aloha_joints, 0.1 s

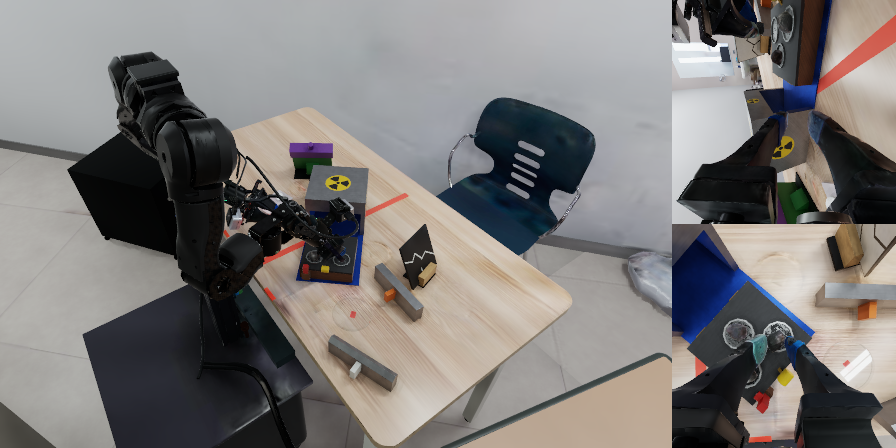R joints -11 13 -15 100 9 -19 -48, 276 -131 84, 59 0 -81, 0 -100 0, 20. L joints 2 -44 58 84 62 20 -1, 209 60 78, 61 -68 -41, -32 26 -91, 22. Camera -124 -718 825, 41 61 -68, 83 -56 0
[0.044, -0.764, 1.014, 1.473, 1.074, 0.345, -0.021, 0.24, -0.186, 0.220, -0.270, 1.745, 0.164, -0.330, -0.840, 0.21]

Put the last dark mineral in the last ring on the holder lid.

[0.044, -0.764, 1.014, 1.473, 1.074, 0.345, -0.021, 0.24, -0.182, 0.212, -0.270, 1.674, 0.173, -0.322, -0.765, 0.00]
